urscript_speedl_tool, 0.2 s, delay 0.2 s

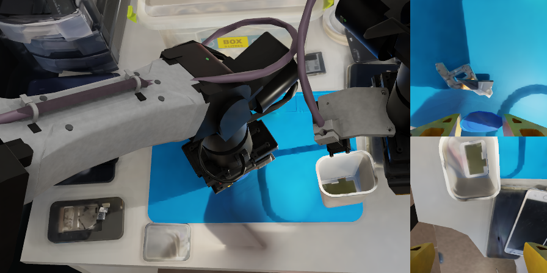R 145 561 236, 1 100 0, -1 0 100, 70. L -44 662 257, 5 100 4, 88 -6 47, 30. Camera 702, -12 90 42, 99 13 0

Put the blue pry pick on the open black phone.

speedl(in_tool([0.000, 0.000, 0.000, 0.00, 0.00, 0.00]), a=5) # right
rq_move(65) # right
speedl(in_tool([0.023, -0.145, -0.022, 0.23, -0.07, 0.31]), a=5) # left
rq_move(183) # left
